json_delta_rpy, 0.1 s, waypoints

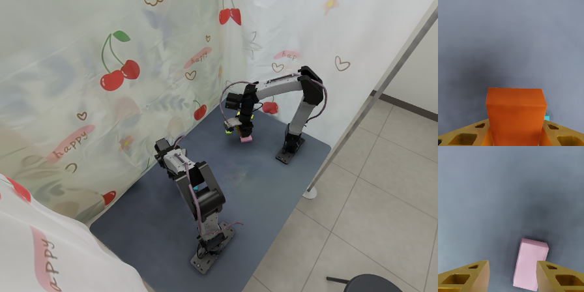R 227 -173 79, -1 18 -98, 87 -48 -10, 32. L 283 174 72, 8 -31 -95, -71 -69 17, 29. Camera -150 456 919, 39 -47 -79, -77 -64 0

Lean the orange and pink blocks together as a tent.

{"right": {"position": {"x": -8.7, "y": -36.7, "z": -6.7}, "rotation": {"roll": -18.1, "pitch": 3.4, "yaw": 6.7}, "grip": 0.71}, "left": {"position": {"x": -0.4, "y": -0.1, "z": -0.3}, "rotation": {"roll": 0.1, "pitch": -0.4, "yaw": 0.0}, "grip": 0.23}}
